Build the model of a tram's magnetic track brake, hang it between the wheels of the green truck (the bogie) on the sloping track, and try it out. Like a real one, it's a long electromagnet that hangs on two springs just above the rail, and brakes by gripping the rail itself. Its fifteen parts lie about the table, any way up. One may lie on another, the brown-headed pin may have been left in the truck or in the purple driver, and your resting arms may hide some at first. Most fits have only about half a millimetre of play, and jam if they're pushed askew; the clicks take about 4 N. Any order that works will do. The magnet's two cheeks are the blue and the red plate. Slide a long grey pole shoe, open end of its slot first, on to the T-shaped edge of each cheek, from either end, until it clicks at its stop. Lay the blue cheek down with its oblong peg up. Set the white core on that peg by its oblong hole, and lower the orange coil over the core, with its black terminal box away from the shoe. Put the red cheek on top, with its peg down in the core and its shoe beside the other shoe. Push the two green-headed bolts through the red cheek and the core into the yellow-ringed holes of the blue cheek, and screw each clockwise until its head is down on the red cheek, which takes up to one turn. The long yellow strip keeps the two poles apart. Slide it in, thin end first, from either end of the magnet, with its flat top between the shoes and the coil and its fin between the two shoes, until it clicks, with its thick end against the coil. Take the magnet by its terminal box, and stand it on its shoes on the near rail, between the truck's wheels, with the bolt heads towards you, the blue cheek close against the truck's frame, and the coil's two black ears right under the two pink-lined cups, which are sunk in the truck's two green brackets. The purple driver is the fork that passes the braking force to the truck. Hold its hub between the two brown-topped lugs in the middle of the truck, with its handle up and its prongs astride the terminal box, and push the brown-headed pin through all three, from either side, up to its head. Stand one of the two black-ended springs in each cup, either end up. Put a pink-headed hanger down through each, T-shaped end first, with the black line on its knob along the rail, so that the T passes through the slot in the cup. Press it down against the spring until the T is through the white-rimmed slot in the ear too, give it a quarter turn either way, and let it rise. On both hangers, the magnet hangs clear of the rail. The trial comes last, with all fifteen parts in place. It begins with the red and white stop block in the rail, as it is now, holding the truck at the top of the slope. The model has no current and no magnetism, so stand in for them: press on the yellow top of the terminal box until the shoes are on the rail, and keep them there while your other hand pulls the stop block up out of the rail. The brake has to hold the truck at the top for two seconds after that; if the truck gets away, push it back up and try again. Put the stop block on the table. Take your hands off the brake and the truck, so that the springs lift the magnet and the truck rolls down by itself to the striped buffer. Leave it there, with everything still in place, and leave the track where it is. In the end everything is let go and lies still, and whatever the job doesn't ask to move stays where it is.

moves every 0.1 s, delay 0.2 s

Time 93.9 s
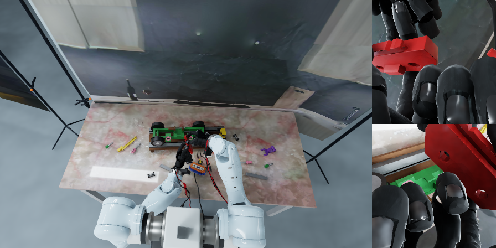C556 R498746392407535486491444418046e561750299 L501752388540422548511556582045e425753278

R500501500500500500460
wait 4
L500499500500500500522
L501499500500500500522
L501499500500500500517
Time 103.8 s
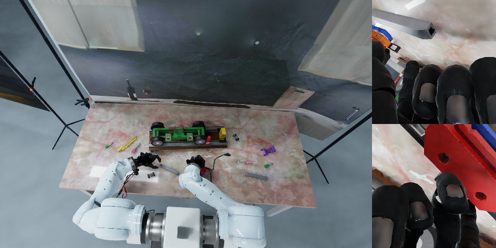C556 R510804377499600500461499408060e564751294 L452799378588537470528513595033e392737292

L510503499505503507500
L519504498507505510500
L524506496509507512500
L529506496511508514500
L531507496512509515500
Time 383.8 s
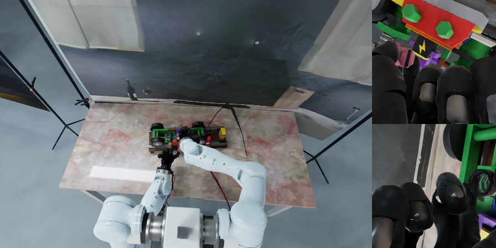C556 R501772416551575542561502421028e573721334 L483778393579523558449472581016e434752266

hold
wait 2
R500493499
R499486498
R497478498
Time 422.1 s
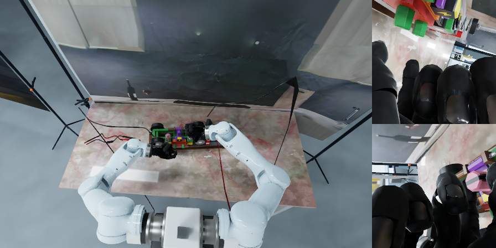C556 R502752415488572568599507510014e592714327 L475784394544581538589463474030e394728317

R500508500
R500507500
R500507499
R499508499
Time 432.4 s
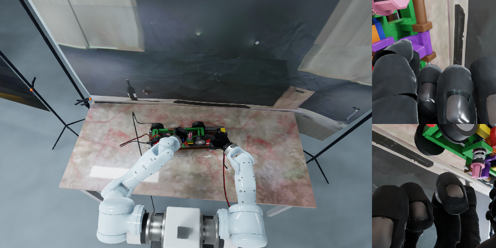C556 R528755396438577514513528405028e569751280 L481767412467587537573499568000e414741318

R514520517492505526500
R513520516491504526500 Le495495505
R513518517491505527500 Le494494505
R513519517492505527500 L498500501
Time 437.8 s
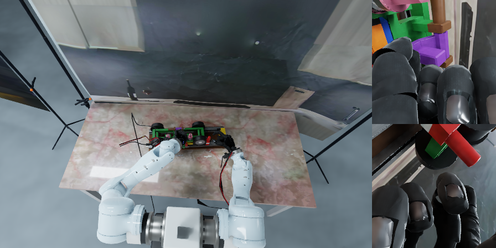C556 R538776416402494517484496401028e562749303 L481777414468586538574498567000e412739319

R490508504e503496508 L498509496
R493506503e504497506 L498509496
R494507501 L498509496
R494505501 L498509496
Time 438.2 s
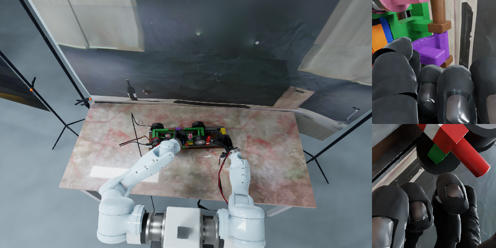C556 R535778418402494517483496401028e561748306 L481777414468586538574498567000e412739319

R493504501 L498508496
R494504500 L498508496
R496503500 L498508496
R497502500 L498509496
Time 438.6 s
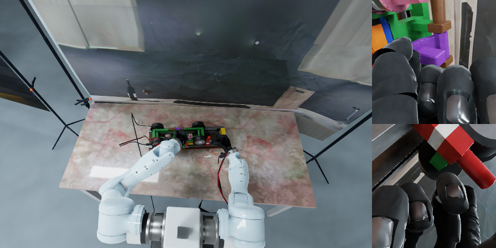C556 R533781419402494517484496401028e561747308 L481777414468586538574498567000e412739319

R498501500 L498509496
L498509496
R499500500500500500470 L498509496
R499500500500500500470 L498508496
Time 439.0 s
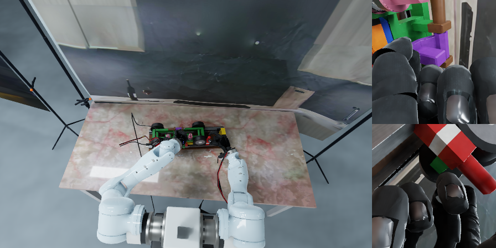C556 R532781419402494517484496401028e561747309 L481777414468586538574498567000e412739319

R499501500499500500490 L498508496
R499501500499500500490 L498508496
R499501499500500500490e505499500 L498509496
R499501499e505499500 L498509496
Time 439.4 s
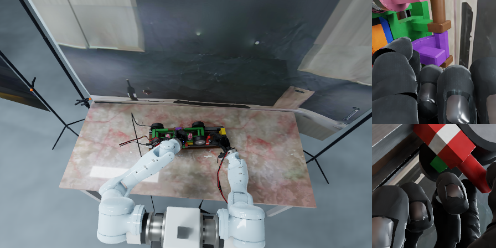C556 R532781419402494517483496401013e561747309 L481777414467586538574498567000e412739319

R498501499 L498509496
L498508496
L498508496
L498508496
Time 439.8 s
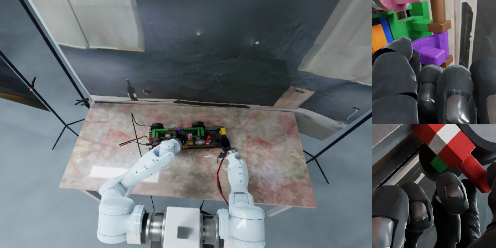C556 R532781419402494517483496402013e562747308 L481777414467586538574498567000e412739319

L498508496
L498509496
L498509496
R499499500 L498509496
R499497500 L498509496
R500495500 L498508496
R500492500 L498508496
R501488500 L498508496
R501485501 L498508496
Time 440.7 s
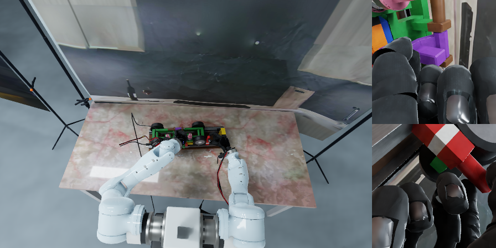C556 R532781419402495517483495402012e562747307 L481777414467586538574498568000e412739319

R501482501 L498508496
R501480501 L498508496
R501478502e508501493 L498508496
R501477502e509500494 L498508496
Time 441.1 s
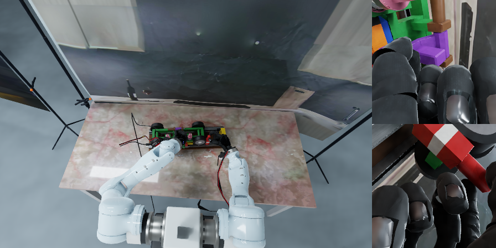C556 R532777418402495517483494402012e563748304 L481777414467586538574498568000e412739319

R500485500 L498509496
R501490500 L498509496
R502494500 L498509496
R502497501 L498509496
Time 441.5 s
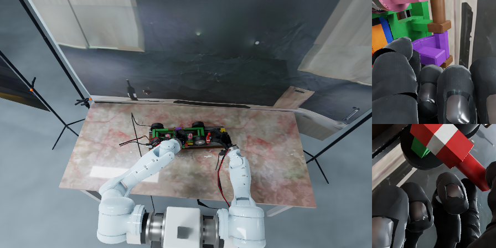C556 R532771419402494517484495401011e565749302 L481777414467586538574498568000e412739319

R502499501 L498508496
R502498501 L498508496
R502498501 L498508496
R502498501 L498508496
R502498501 L498508496
R502498501 L498508496
R502499501 L498508496
R502499501 L498508496
R502498501 L498508496
R502498501 L498508496
R502498501 L498509496
R502498501 L498509496
R502498501 L498509496
R502498501 L498508496
R502499501 L498508496
R502499501 L498508496
L498508496
L498508496
R501498496500500495492 L498508496
R500496492500500489492 L498508496
R499494485501500482492 L498508496
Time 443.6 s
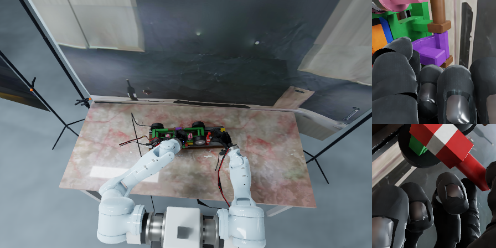C556 R533769419402495517483496402011e566749300 L481777414467586538574498568000e412739319

R497492481502500478492 L498509496
R497490478502500475492 L498509496
R496490476502500473492 L498508496
R495489475502500473492 L498508496
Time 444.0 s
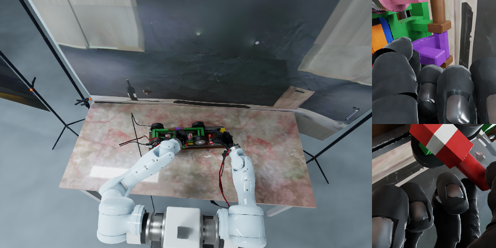C556 R533768413404523518481500402011e571749291 L481777414467586538574498568000e412739319

R495490475502500473492 L498508496
R495500475502500473492 L498508496
R494512476502500473492 L498509496
R493529475501499473492 L498509496
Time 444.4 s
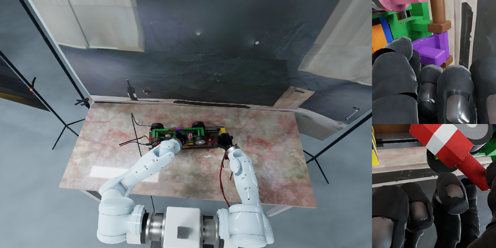C556 R533766404422560520481509402011e578748280 L481777414467586538574498568000e412739319

R494539475501499473492 L498508496
R494546474500500473492 L498508496
R493547474500500473492 L498508496
R493548474500500474492 L498508496
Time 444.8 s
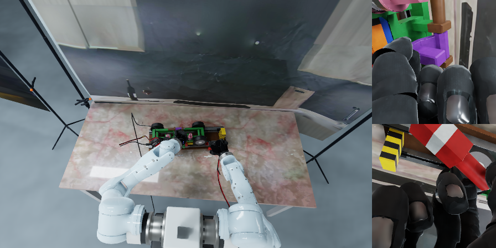C556 R532778395454586522486518403011e582746275 L481777414467586538574498568000e412739319

R493550474500500474492e496502500 L498508496
R493545480499500482492e494503502 L498508496
R493538487499499489492 L498508496
R498528495500500494492 L498509496
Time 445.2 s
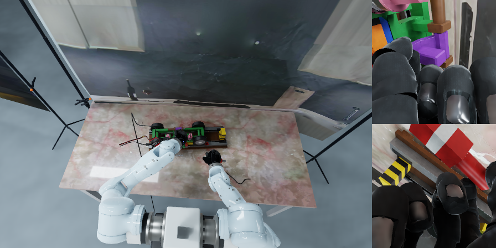C556 R531797386490597523492522403011e580746273 L481777414467586538574498568000e412739319

R498521497 L498509496
R500512500 L498508496
R500506500 L498508496
R500503501 L498508496
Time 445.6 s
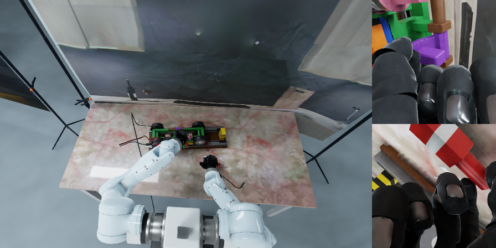C556 R530807384497597522494522403010e577748274 L481777414467586538574498568000e412739319

R500502500 L498508496
L498508496
L498509496
R499500500500500500523 L498509496
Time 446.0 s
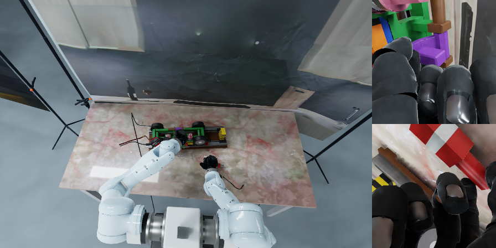C556 R530809384497597522494522403010e577748274 L481777414467586538574498568000e412739319

R499500500500500500523 L498508496
R499500500500500500514 L498508496
L498508496
L498508496
L498508496
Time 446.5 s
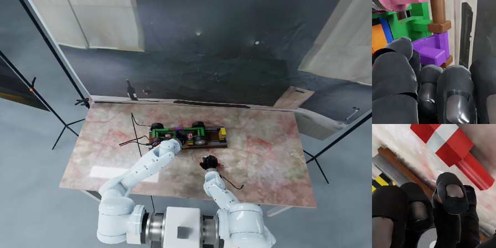C556 R530809384497597522494522403027e577748274 L481777414467586538574498568000e412739319

L498508496
L498509496
L498509496
L498508496
L498508496
L498509496
L498509496
L498508496
L498508496
R500491499 L498508496
R500483498 L498508496
R500472498 L498502496
R501465497 L498496496
R501472498 L499495497
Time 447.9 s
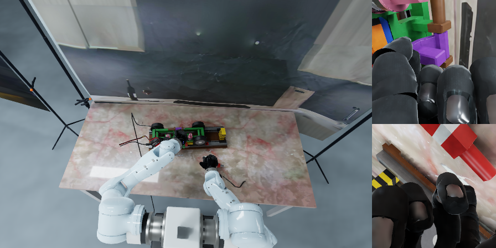C556 R530804383497598522494522403027e578747274 L481777413467587538574498567000e412739319

R500475499 L502488488
R501473499 L504481478
R500474500 L506479472
R500482501 L506479470
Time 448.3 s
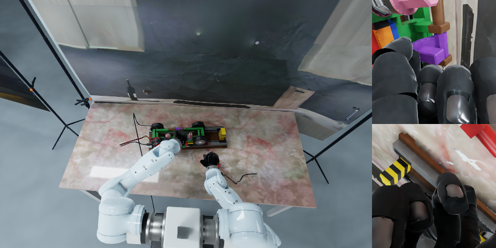C556 R530793382497598522494522403027e581746273 L481774410466587536573501568000e412739318

R500490500 L505485478
R501495501 L505487480
L503488480
L504488481
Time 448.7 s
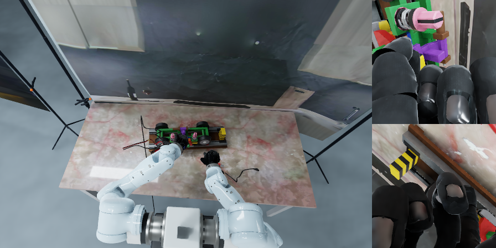C556 R530787382497597523494522403027e583745273 L482767400466587536574500568000e410741314

L503492487
L503493490
L502492491e496497501
L503492492e496497503
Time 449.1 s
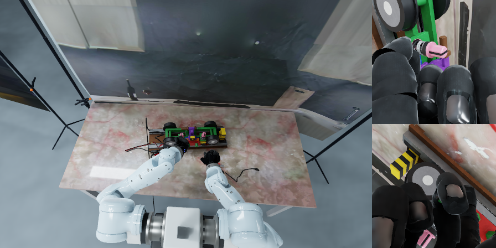C556 R530787382497597522494522403027e583745273 L483763393466587536574500568000e410742312

L502492494
L502494494
L502495495
L502495494
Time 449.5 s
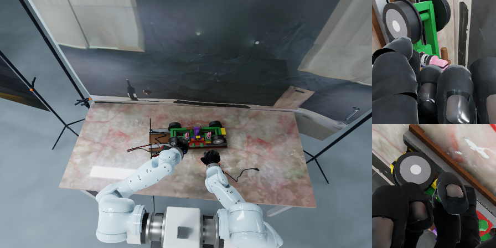C556 R530787382497597522494522403027e583745273 L483761390466587536574500568000e409742312

L502494494
L503496496e497497503
L502498498e496496504
hold
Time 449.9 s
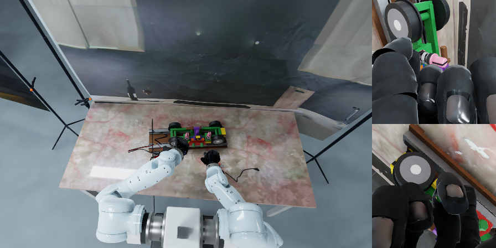C556 R530787382497597522494522403027e583745273 L484759388466587536574501568000e409742312

hold
hold
hold
hold
hold
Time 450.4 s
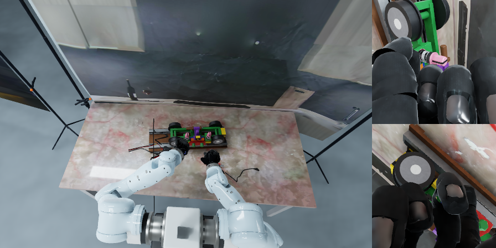C556 R530787382497597522494522403028e583745273 L484759388466587536574500567000e408741313

hold
hold
hold
hold
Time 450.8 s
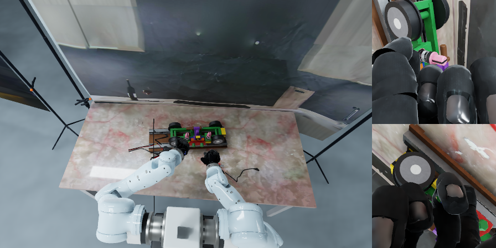C556 R530787382497597522494522403028e583745273 L484759388466587537574500567000e408741313

hold
hold
hold
hold
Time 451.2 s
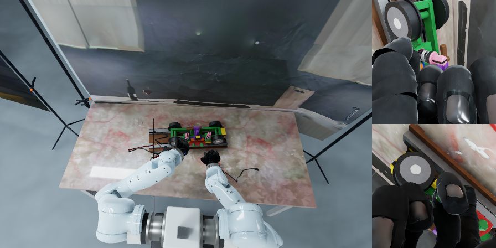C556 R530787382497597522494522403028e583745273 L484759388466587537574500567000e408741313

hold
hold
hold
hold
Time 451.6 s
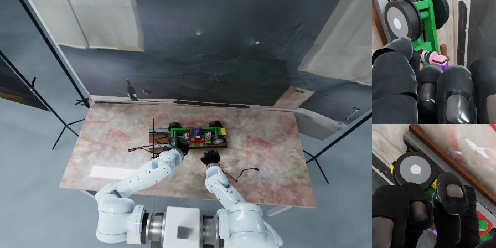C556 R530787382497597522494522403028e583745273 L484759388466587537574500567000e408741313

hold
L500500500500500500535
L500500500500500500535
L500500500500500500519
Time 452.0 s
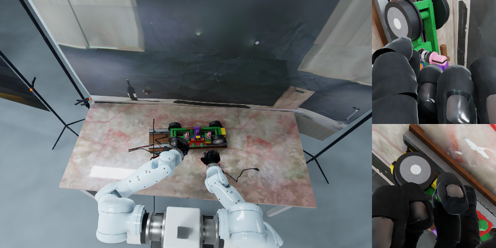C556 R530787382497597522494522403028e583745273 L484759388466587537574500567000e408741313

hold
hold
hold
hold
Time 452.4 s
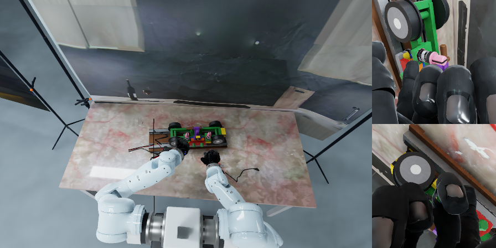C556 R530787382497597522494522403028e583745273 L484759388466587537574500567032e408741313

hold
hold
hold
hold
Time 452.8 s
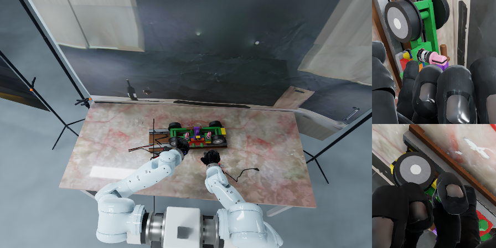C556 R530787382497597522494522403028e583745273 L484759388466587537574500567033e408741313

hold
hold
hold
hold
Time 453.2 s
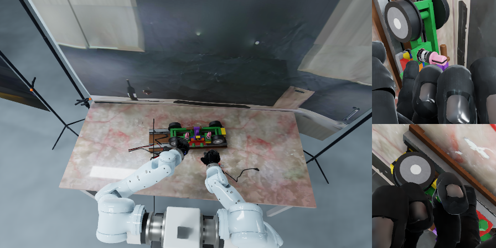C556 R530787382497597522494522403028e583745273 L484759388466587537574500567033e408741313

hold
hold
hold
hold
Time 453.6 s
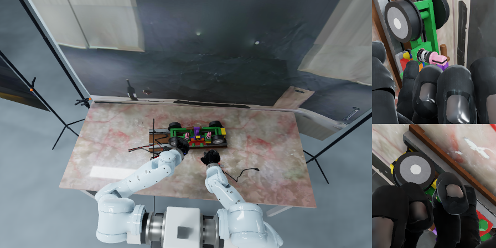C556 R530787382497597522494522403028e583745273 L484759388466587537574500567033e408741313

done
